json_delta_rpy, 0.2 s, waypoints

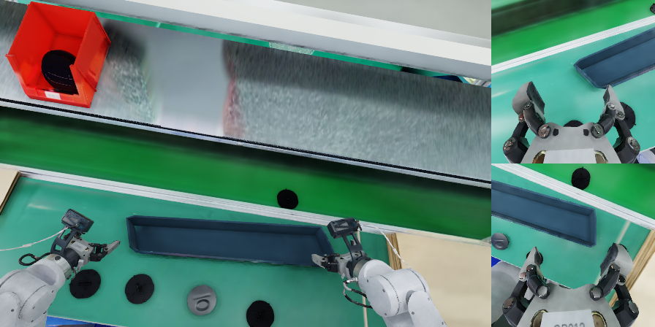R 404 -295 205, 54 21 -81, 32 -95 -4, 115. L 416 361 135, 80 -28 -53, -35 -94 -3, 114. Camera 148 24 1016, 54 -6 -84, 7 -99 11

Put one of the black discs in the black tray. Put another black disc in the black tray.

{"right": {"position": {"x": -17.5, "y": 21.9, "z": -18.6}, "rotation": {"roll": -1.9, "pitch": 5.7, "yaw": 2.4}}, "left": {"position": {"x": -14.2, "y": 7.8, "z": -11.3}, "rotation": {"roll": 2.8, "pitch": 4.9, "yaw": -1.4}}}
